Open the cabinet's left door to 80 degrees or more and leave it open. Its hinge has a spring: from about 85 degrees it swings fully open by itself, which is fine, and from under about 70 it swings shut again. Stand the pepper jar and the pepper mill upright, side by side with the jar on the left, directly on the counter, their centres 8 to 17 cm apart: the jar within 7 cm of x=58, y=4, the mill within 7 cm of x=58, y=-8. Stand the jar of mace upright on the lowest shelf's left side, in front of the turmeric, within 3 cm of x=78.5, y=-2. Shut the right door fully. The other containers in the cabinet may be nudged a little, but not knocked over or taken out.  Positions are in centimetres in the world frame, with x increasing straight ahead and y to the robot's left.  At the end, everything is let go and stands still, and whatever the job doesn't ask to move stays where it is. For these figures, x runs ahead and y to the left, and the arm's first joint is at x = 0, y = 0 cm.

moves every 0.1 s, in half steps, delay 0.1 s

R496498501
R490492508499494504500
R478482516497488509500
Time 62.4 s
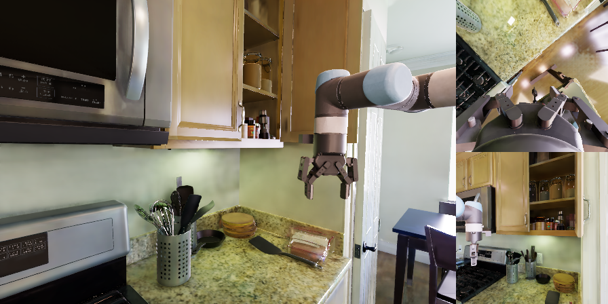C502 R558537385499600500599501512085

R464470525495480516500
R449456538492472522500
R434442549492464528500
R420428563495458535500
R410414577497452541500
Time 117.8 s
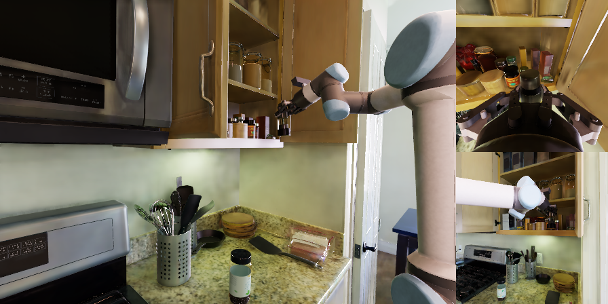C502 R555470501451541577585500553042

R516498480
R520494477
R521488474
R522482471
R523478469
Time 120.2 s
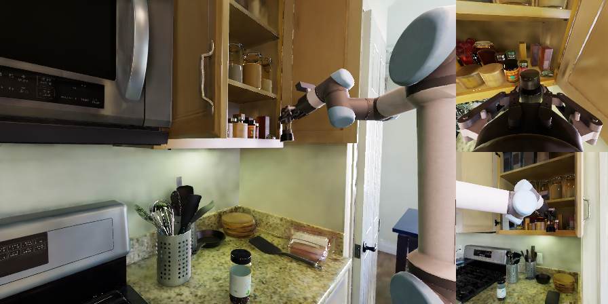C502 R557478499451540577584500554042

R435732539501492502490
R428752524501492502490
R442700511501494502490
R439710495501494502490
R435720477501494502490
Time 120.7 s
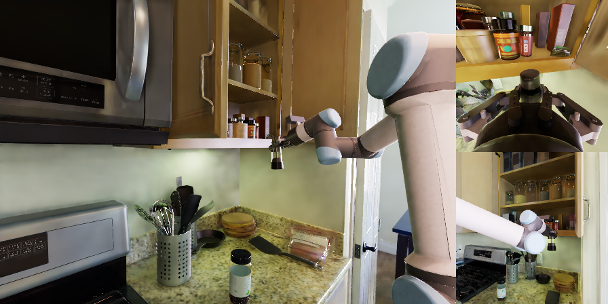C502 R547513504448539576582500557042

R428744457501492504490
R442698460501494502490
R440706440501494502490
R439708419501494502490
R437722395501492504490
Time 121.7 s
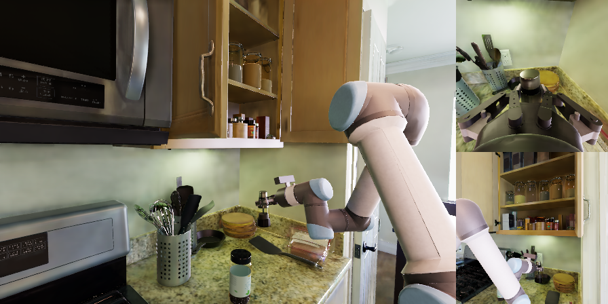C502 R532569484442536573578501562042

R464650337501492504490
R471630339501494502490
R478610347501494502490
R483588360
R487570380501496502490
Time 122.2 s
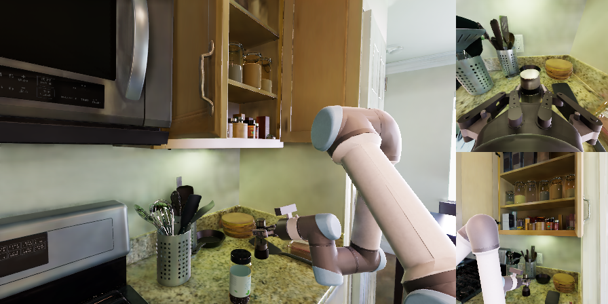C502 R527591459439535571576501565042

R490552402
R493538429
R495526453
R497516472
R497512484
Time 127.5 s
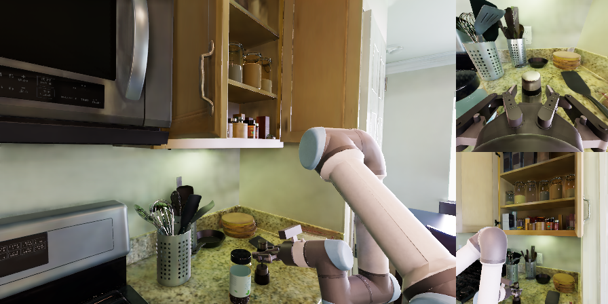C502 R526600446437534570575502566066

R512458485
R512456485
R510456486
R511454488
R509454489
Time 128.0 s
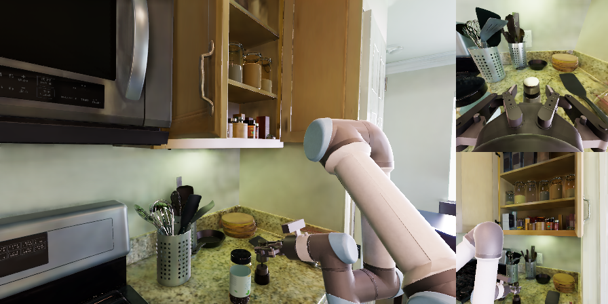C502 R528595444437534570575502566066

R508454491
R508454491
R506454492
R506454492
R506452492
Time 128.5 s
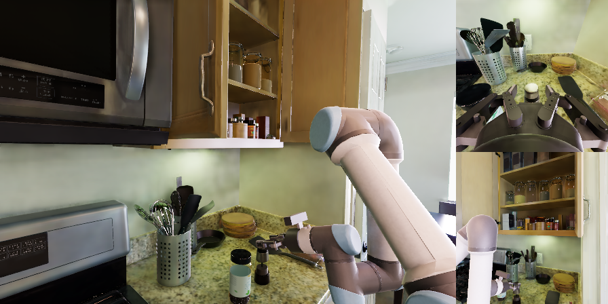C502 R529588443437534570575502566066

R506452492
R504462494
R503474495
R503484497
R501490497
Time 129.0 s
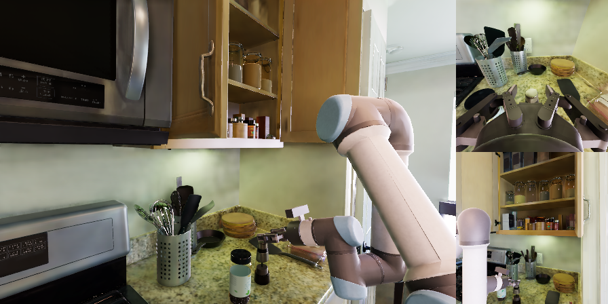C502 R530583442437534570575502566066

R501494497
R501496497
hold
hold
hold
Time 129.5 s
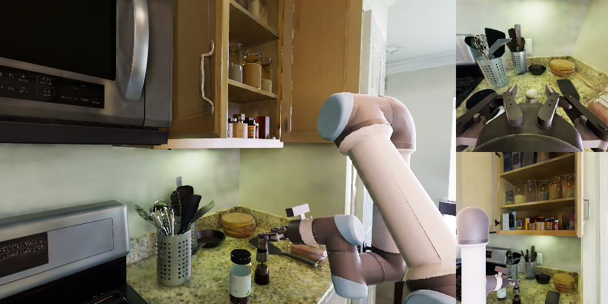C502 R530582442437534570575502567066

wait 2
R499500504
R499498515
R496496533497500499500
R496492556
R495486580497498497500
R496478601
R496466621498498494500
R498454640498496494500
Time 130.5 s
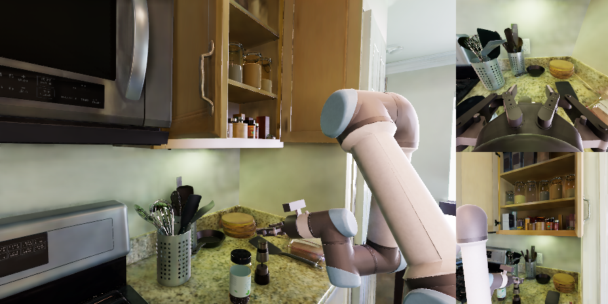C502 R529580450437535569574502567066

R503438653497496492500
R507420664496496493500
R511400671496496493500
R516378674496496493500
R521358670496496493500
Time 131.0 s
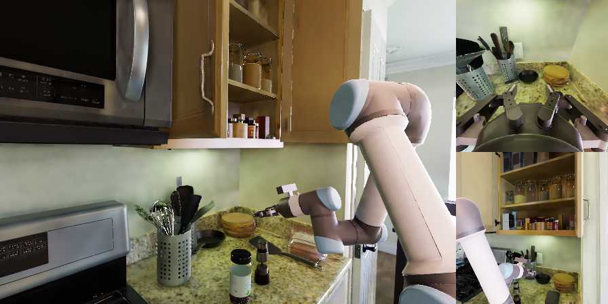C502 R530570476437539567573500568066

R528338664496496493500
R533318654496496495500
R538302639496496495500
R543288623496494495500
R546280605496494495500
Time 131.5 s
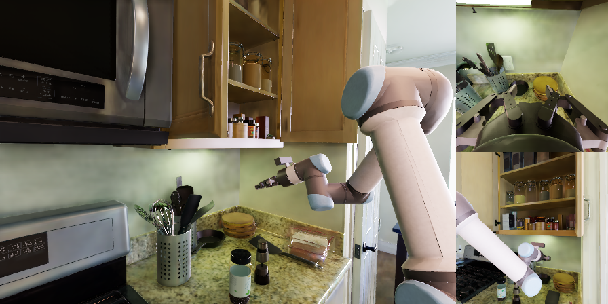C502 R534547497437543565572500570066

R548274585496494495500
R549272566497496497500
R549276545497496497500
R547284528
R542296513497496499500
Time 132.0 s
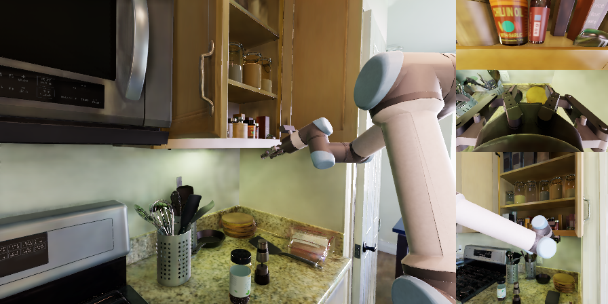C502 R542512511436545562570500572066

R539314502
R534334493497496499500
R528358489
R523386486
R517416488
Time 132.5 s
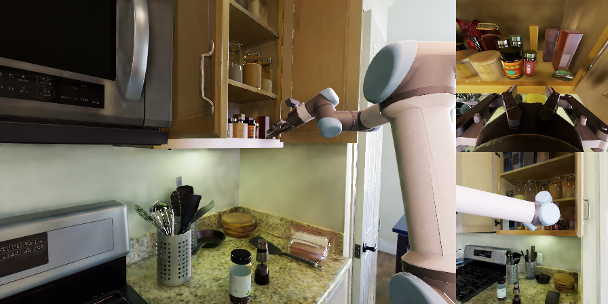C502 R547488511435547560568500573066

R510446492
R505468496
R503482497
R502490499
R500492500
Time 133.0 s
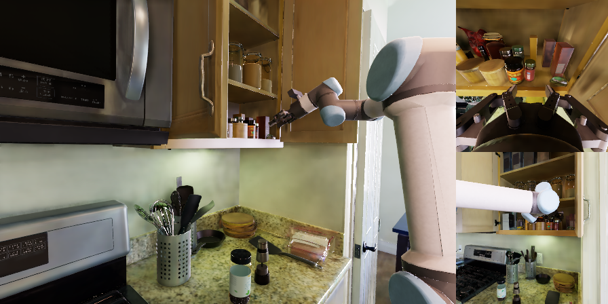C502 R548481510435547560568500573066

R500494500
hold
hold
hold
hold
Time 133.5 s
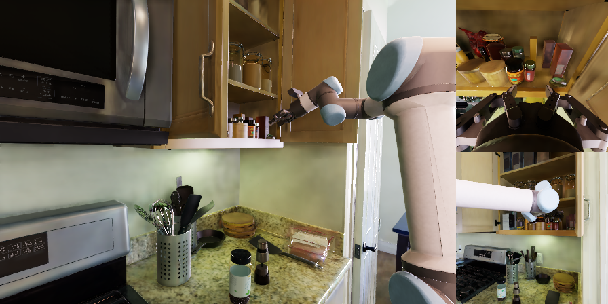C502 R549480510435547560568500573066

hold
R492502507500500500478
R482502515500500500478
R474502523500500500478
R468504530
R465506533498500501493
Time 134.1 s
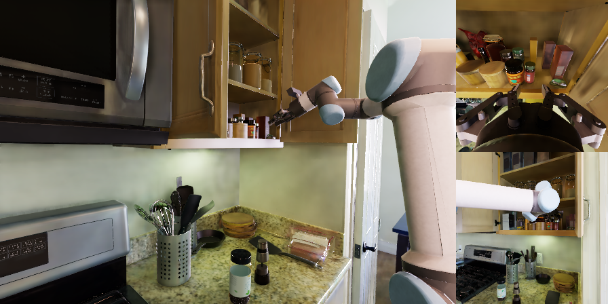C502 R547479511435547560568500573047

R463508534
R463508534
R463510534
R461510534
R461510534
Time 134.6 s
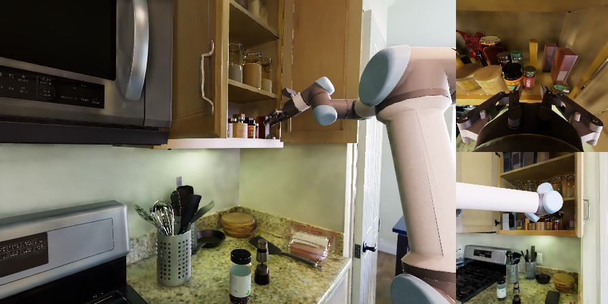C502 R542479515435546560568500573044

R461510534
R461510534
R461510536
R461512536
R470512529
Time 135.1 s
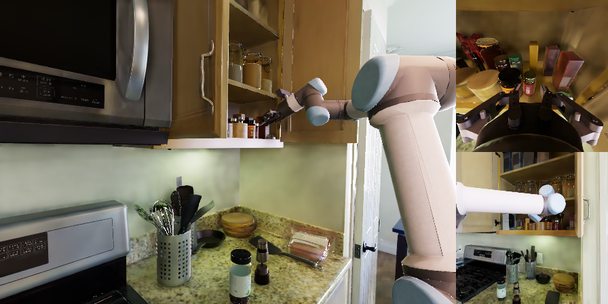C502 R537478520435546560568500573044

R471512527
R472512524
R475512521
R480512523
R486512526
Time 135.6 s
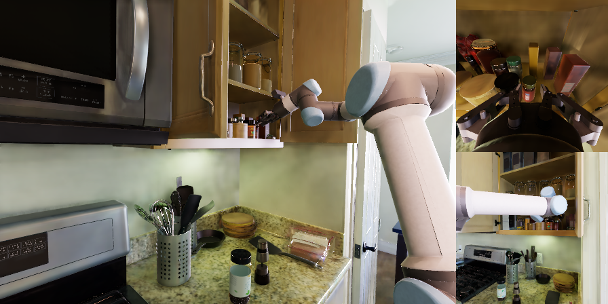C502 R533478524435546560568500573044

R491512522
R493512523
R495512523
R495512523
R492512520
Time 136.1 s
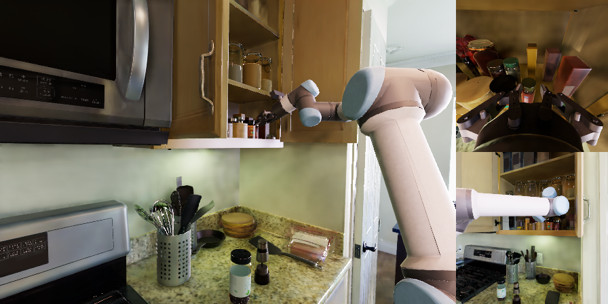C502 R532478527435546560568500573044

R489512518
R487512517
R486512515
R485512513
R487512513
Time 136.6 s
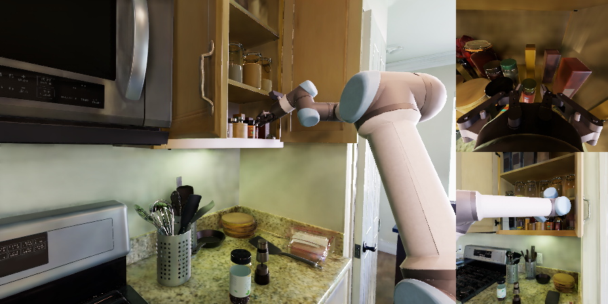C502 R531478529435546560568500573044

R487512513
R489512510
R489512510
R489512510
R489512510
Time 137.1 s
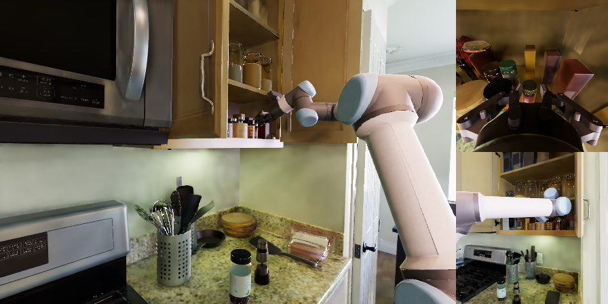C502 R530478530435546560568500573044

R489514510
R488514508
R488514508
R488512508
R488512508
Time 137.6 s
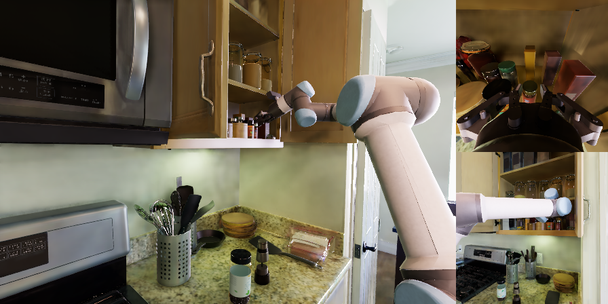C502 R529478531435546560568500573044

R489512510
R490512508
R492514507
R492514507
R493514504
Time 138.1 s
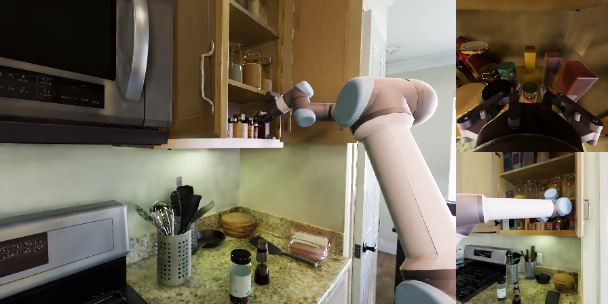C502 R529478532435546560568500573044

R493512504
R495512504
R496510501
R498506501
hold
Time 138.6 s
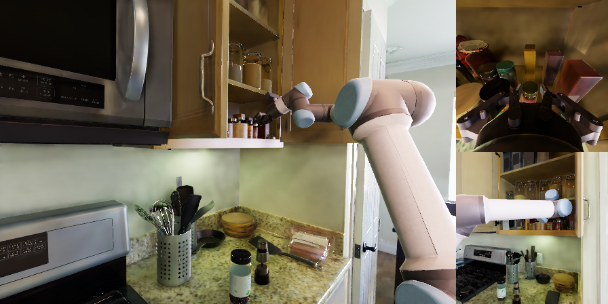C502 R528480532435547560568500573044

hold
hold
hold
R502500499500500500460
R502500499500500500460
R502500499500500500460
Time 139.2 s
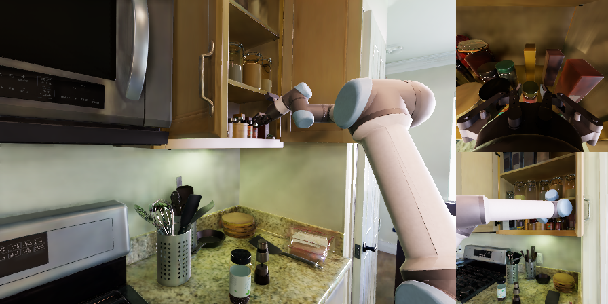C502 R528480532435547560568501573043

R502498499500500500460
R502498499500500500464
R502498499500500500464
R502498499500500500464
hold
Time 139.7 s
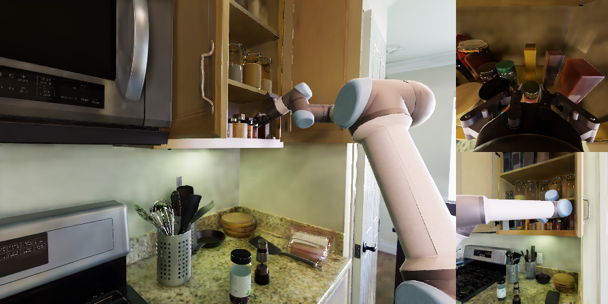C502 R528480532435547560568501573036

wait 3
R504488499
R507478496
R515476487
R521474480
R527476474
R530482469
R533486466
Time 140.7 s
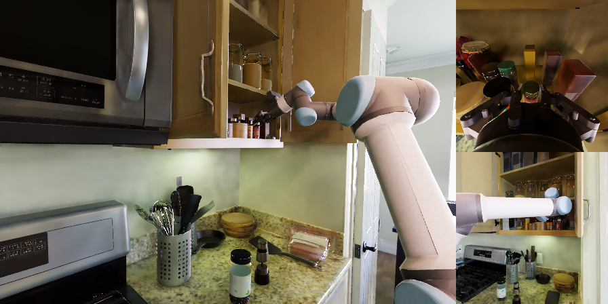C502 R530478530435547560568501573036

R533488466
R535490465
R535490465
R535492465
R535492465
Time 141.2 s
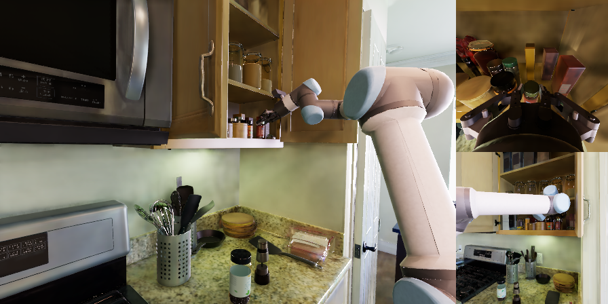C502 R535478526435548559568501573036

R535492465
R535492465
R535492465
R535492465
R535492465
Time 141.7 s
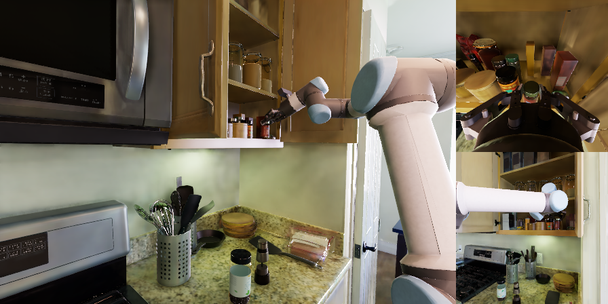C502 R541477520435548559568501573036

R533492466
R527492472
R525492475
R523492475
R522492478
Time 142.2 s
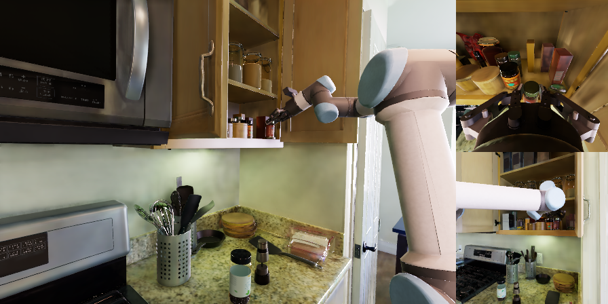C502 R546477516435548560568501573036

R520492478
R520492478
R518492479
R517492482
R518486479
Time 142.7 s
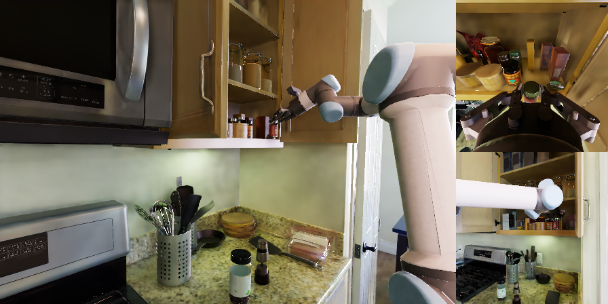C502 R549477513435547560568501573036

R522480478
R523474475
R527470472
R520474478
R514480485
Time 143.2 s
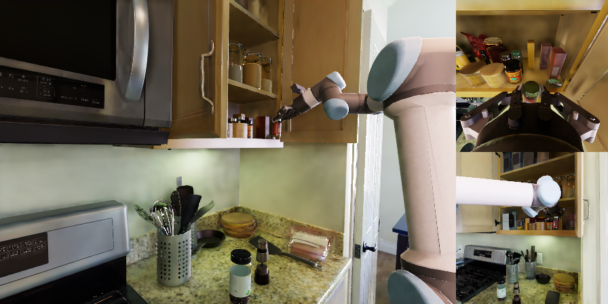C502 R552475509435547560568501573036

R508486491
R503490495
R501492497
R499494498
R499496498
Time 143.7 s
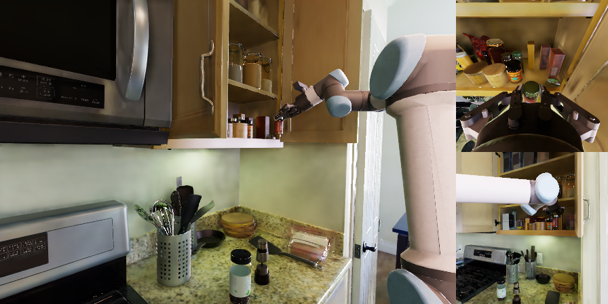C502 R553473508435547560568501573036

hold
hold
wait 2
R478502491
R425506460499498498490
R352512411499496496490
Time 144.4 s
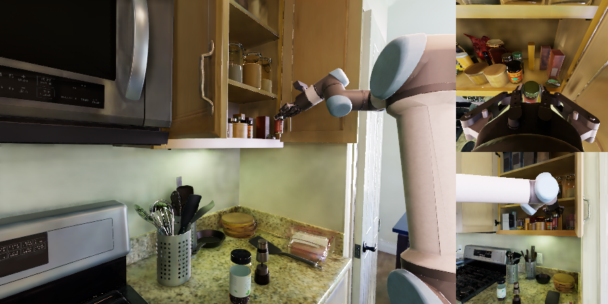C502 R552473508435547560568500573036

R279516351498492494490
R307514366499494496490
R278514321499492498490
R337510361
R318510323500494500490
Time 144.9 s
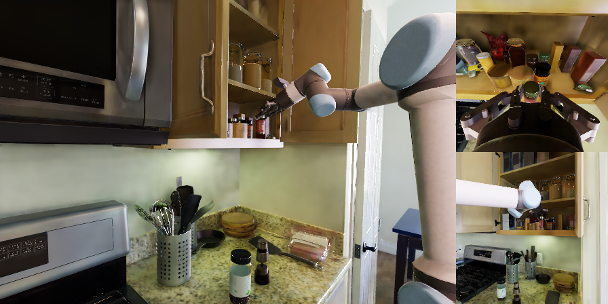C502 R523475488434548558566499576036

R314510299501494502490
R353508332
R364506328501496504490
R399504361
R428504400
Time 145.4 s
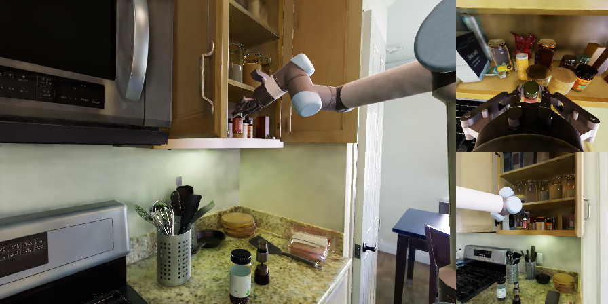C502 R500476463432547556564499577036

R455502435
R475502464
R488502483
R493502492
R496502495
